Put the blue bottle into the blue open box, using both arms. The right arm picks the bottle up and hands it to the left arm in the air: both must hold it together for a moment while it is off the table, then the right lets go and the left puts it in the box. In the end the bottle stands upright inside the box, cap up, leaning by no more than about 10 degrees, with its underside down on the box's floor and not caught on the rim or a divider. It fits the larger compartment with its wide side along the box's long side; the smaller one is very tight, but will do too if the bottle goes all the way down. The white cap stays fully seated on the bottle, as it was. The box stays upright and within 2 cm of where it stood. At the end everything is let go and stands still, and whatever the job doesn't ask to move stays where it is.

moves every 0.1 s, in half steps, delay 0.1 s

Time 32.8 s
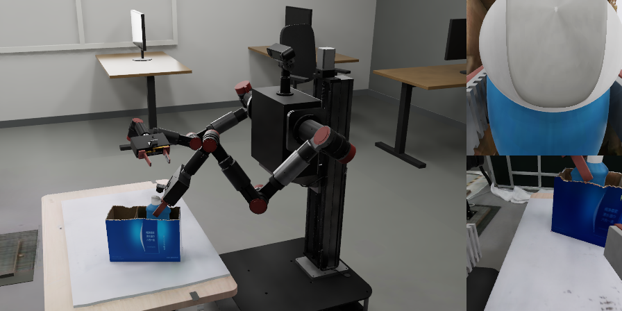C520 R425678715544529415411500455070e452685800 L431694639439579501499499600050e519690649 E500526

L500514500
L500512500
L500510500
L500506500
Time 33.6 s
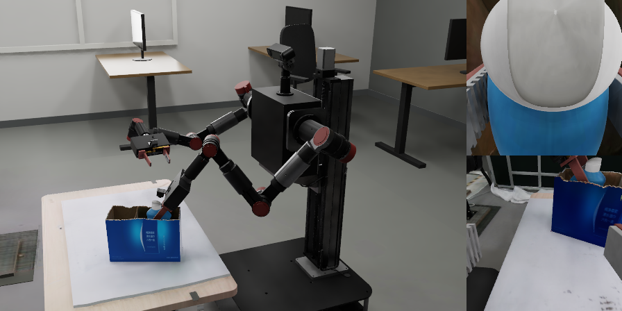C520 R425678715544529415411500455070e452685800 L432698639439579500499499600056e521692649 E500526

hold
hold
hold
L500488500
L500476500
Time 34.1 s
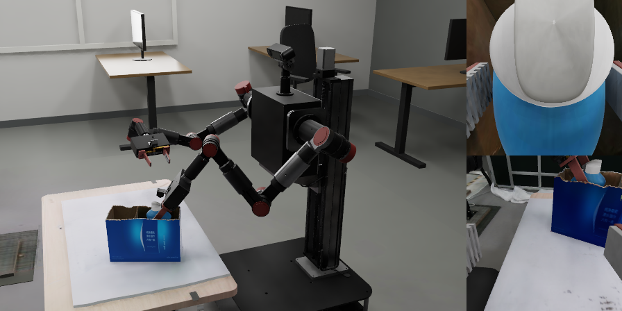C520 R425678715544529415411500455070e452685800 L431697638439579500499499600060e520692649 E500526

L500470500
L500470500
L500470500
L498470499
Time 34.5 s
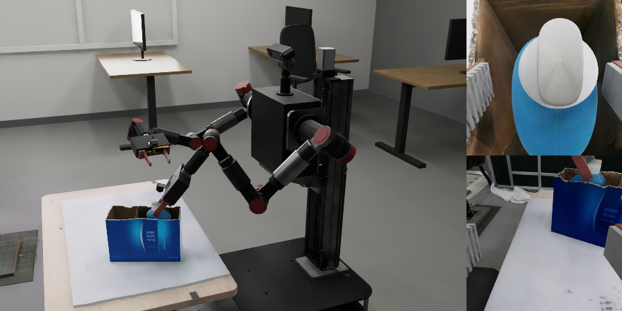C520 R425678715544529415411500455070e452685800 L432692638439579499499501600060e518689648 E500526

L498484499
L500496500
hold
hold
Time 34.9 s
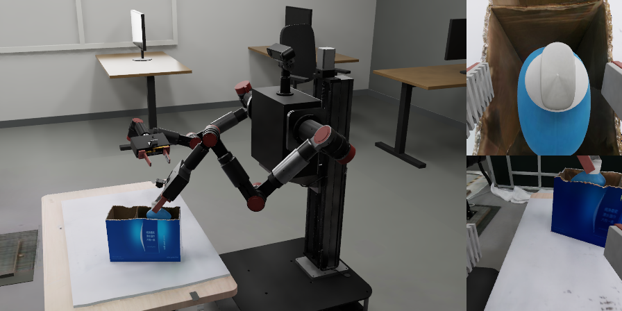C520 R425678715544529415411500455070e452685800 L431689637438579499499501600060e516686648 E500526

L509472499e490486498
L532416500e469454496
L551378501e458430498
L544400503e466440499
L521454502e485472500
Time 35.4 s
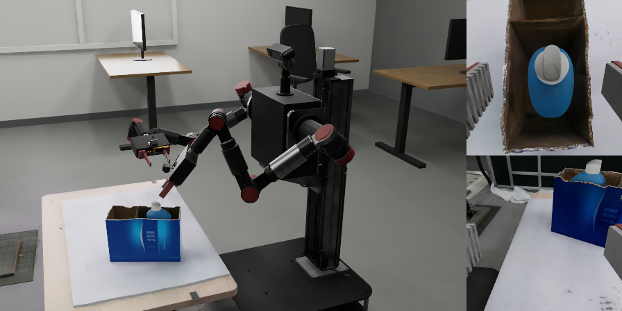C520 R425678715544529415411500455070e452685800 L439673638439579499499501600060e511678648 E500526

L504490500
hold
hold
hold
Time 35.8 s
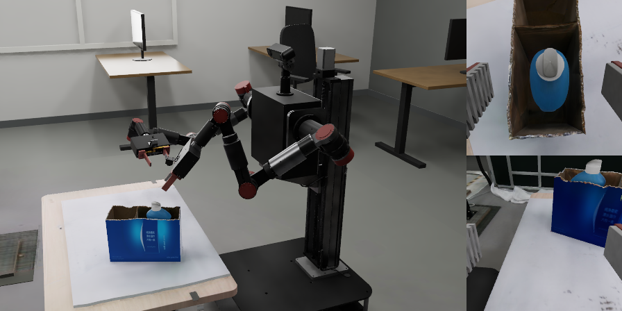C520 R425678715544529415411500455070e452685800 L440669638438579499499500600060e509675647 E500526

hold
hold
hold
hold
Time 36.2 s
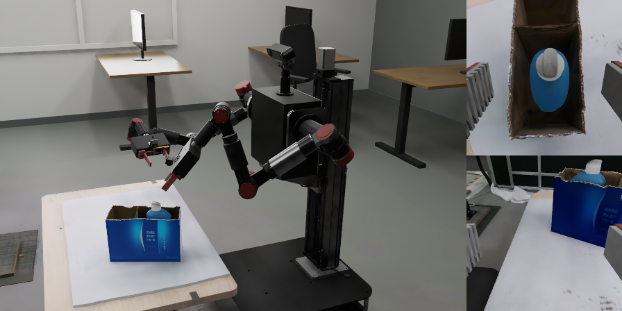C520 R425678715544529415411500455070e452685800 L440669638438579499499500600060e509675647 E500526

hold
hold
hold
hold
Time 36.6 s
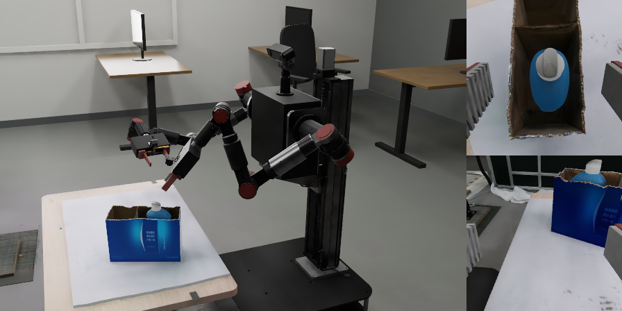C520 R425678715544529415411500455070e452685800 L440669638438579499499500600060e509675647 E500526

hold
hold
hold
hold
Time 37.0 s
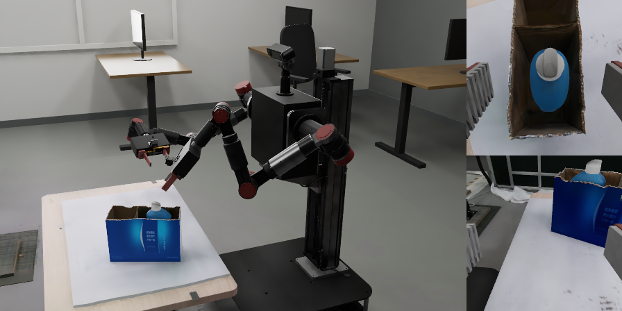C520 R425678715544529415411500455070e452685800 L440669638438579499499500600060e509675647 E500526

done
